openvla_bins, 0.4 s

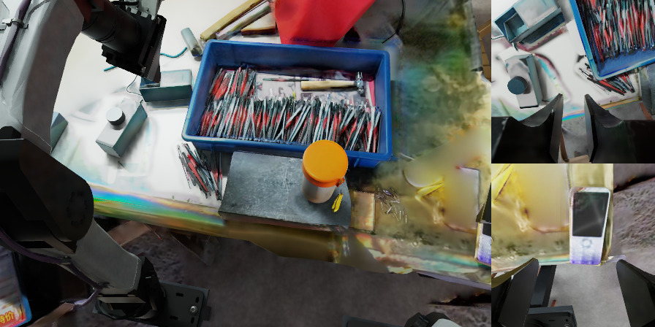R 449 102 586, 17 12 98, 94 28 -19, 86. L -172 -165 626, 30 2 95, 87 40 -28, 24. Camera 693, -8 -43 -90

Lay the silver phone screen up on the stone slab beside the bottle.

130 138 149 127 129 131 255 128 128 128 128 128 128 71
